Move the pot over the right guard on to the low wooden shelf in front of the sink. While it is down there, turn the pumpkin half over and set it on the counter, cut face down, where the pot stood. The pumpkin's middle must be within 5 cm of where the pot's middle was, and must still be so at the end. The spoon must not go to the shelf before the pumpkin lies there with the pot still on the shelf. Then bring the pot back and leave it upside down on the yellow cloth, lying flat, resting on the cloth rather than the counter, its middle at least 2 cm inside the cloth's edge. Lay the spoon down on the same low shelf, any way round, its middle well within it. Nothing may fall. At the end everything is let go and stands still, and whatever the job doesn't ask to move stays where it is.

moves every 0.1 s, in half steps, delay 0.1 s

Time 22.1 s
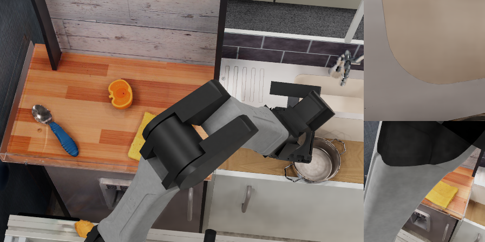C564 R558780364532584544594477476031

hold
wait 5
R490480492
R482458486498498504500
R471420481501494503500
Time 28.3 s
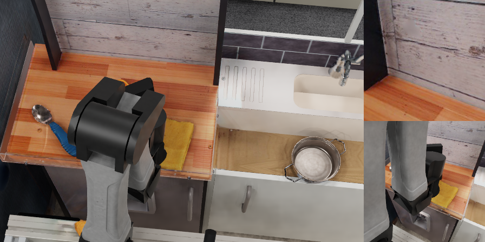C564 R465759386456519588589502545074

R519498523503508497500
R518500520503508497495
R516502518502508496495
R514504514501508498495
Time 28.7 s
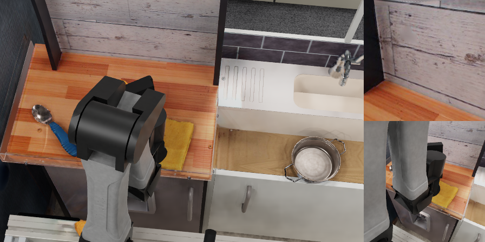C564 R466758388457517589590500544069

R510504508500506500495
R505506504498504499495
R502502501500500500495
R500500500500500500495
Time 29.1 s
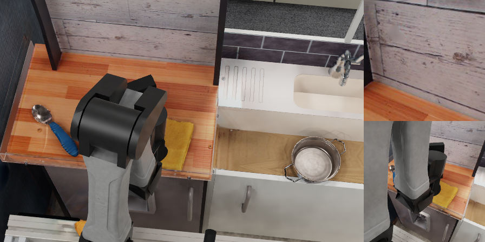C564 R468759389460517590591499541061

R498500499500498500495
R498500499500498500495
R498500499500498500495
R498500499500498500495
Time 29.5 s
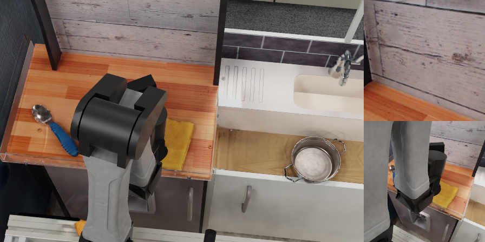C564 R468759389460517590591499541048

R498500499500498500495
R498500499500498500495
R498500499500498500495
R498502499500500500495
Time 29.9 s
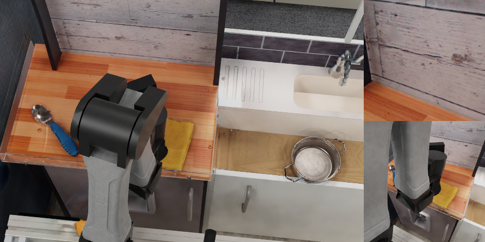C564 R468759390460517590591499541045

R499502497500500500495
R498502499500500500507
hold
hold
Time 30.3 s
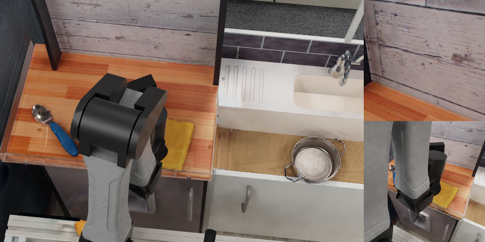C564 R468759390460517590591499541044

hold
R495496487485500511509
R489490474472500521500
R488478471464504530500
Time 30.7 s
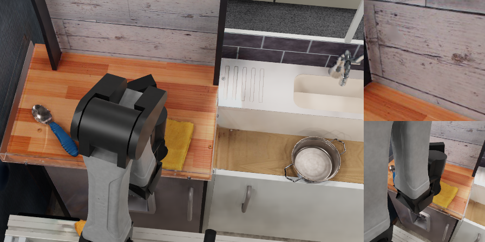C564 R468758389460518590591501541045

R490472472462508534500
R482488475450510542500
R478502476441514549500
R473508476431516556500
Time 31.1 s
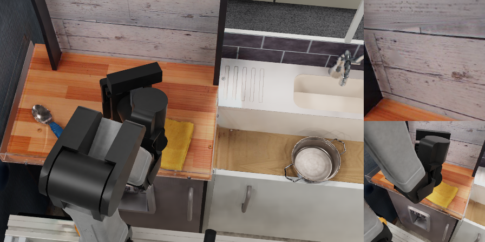C564 R466750388459522589591517537045

R470510472425520560500
R468506474419524564500
R466500473417526565500
R466496473414530566500
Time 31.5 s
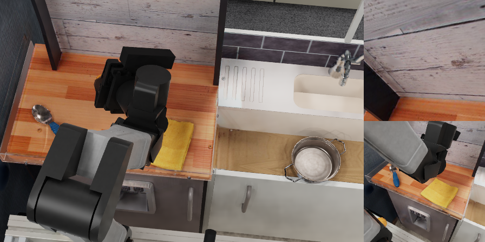C564 R462747388457536582584550522045

R466494473413534563500
R468496472412538561500
R468500472410540560500
R469510470405544556500
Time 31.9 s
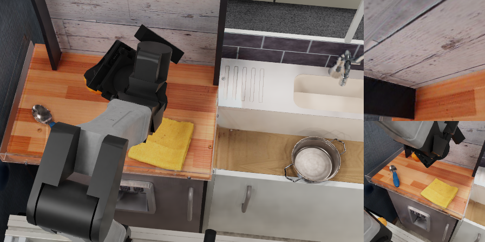C564 R457743388454550573566574491045

R470516468402546553500
R468518467401546550500
R470514468405546547500
R471514471404548544500
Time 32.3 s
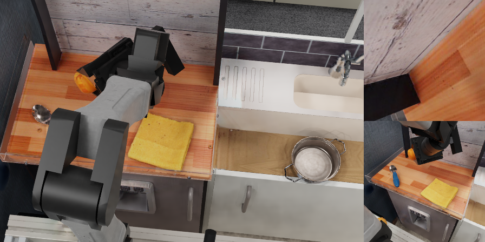C564 R453743388451565558541576450045

R473512471404548543500
R472516473404550538500
R474522474406552534500
R471530475406552528500
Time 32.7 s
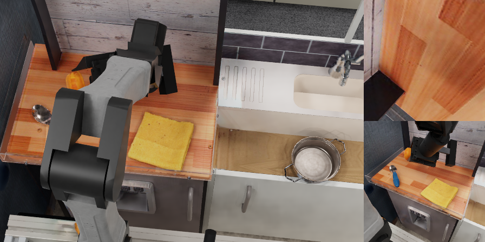C564 R449744387446575539513553416045

R473536476406552524500
R479538483420544516500
R486538488434536512500
R493540491457524504500
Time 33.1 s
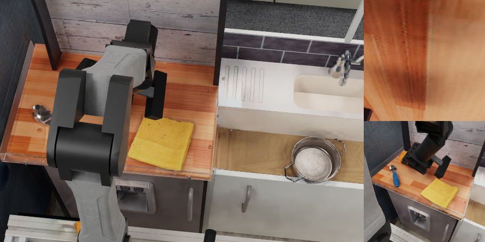C564 R444750386443580520489517402045

R499540493474514500500
R508536490484508496500
R515534489489504491500
R524532490493504486500
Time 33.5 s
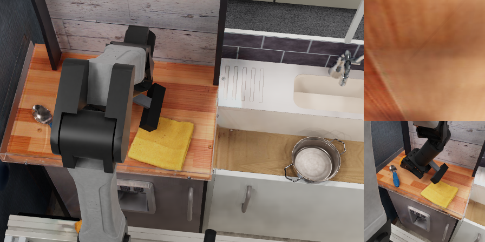C564 R444755385442581513483504402045

R529532488492504484500
R529530488494502484500
R527530487494502484500
R522526488494502489500
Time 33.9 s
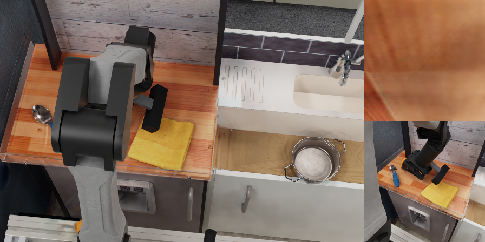C564 R445757385446583512483503402045

R522526488494502489500
R522524488494502489500
R522524488494502489500
R522524488494502489500
R522524488494502489500
R518524488493502491525
R512520488492500492525
